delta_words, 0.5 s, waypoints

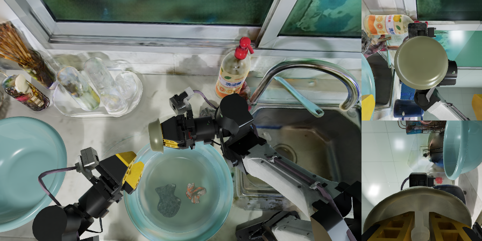R -56 518 161, -99 1 -16, 1 100 -2, 13. L -103 516 100, 68 1 73, -1 -100 2, 92. Camera 768, 0 93 36, 100 0 0

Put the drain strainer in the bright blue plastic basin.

R right 0 close 6 L right 46 down 4 away 51 tipaway 0 open 1
